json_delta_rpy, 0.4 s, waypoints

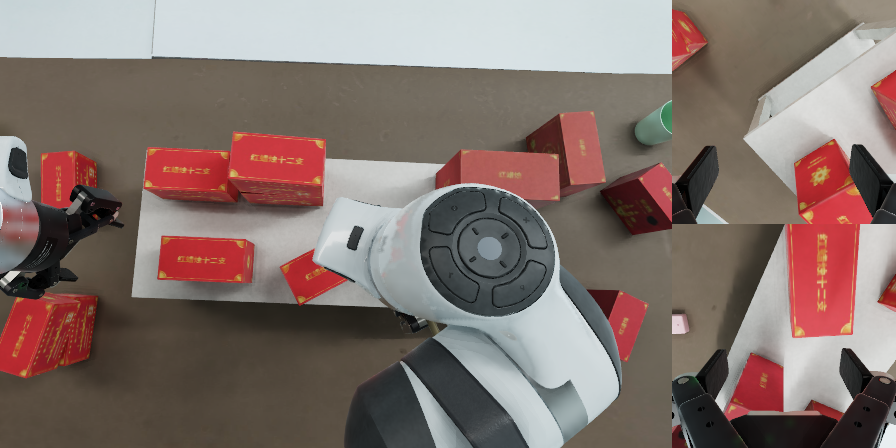R 488 -62 311, -2 4 -100, 91 42 0, 87. L 515 320 287, -3 -5 -100, 78 -62 1, 88. Camera 473 13 876, 14 -3 -99, 1 -100 3

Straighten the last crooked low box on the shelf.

{"right": {"position": {"x": 11.3, "y": 20.4, "z": -17.4}, "rotation": {"roll": -1.9, "pitch": -1.1, "yaw": 3.8}, "grip": 1.00}, "left": {"position": {"x": -46.6, "y": 85.4, "z": -31.4}, "rotation": {"roll": 1.2, "pitch": -4.0, "yaw": -31.4}}}
